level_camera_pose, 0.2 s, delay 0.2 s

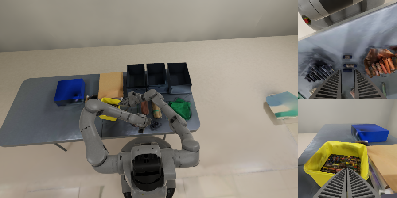R -271 1201 759, -89 45 2, 2 -1 100, 0. L -30 1302 632, 12 91 41, -96 0 27, 29. Camera 1325, -1 83 56, 100 1 0
R432800440411545502502499600000 L493825408512591541404500527029

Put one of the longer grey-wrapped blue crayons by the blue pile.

L484811406511591540404500528030
